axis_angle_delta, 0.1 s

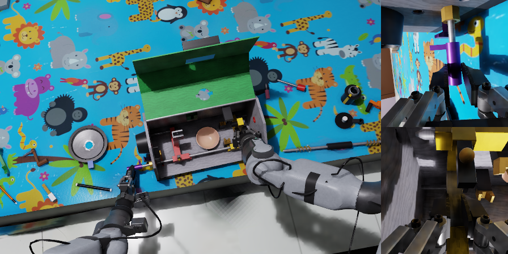R 564 -157 309, 70 3 -71, -4 100 1, 16. L 489 211 275, 85 -21 -48, -50 -3 -86, 16. Camera 105 84 1605, 35 -6 -93, -17 -99 0

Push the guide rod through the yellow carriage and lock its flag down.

right position: 0.0 0.0 0.0; gripper: 0.0
left position: 0.1 -0.8 0.1; rotation: -0.78 -0.49 -0.40 0.3; gripper: 0.0
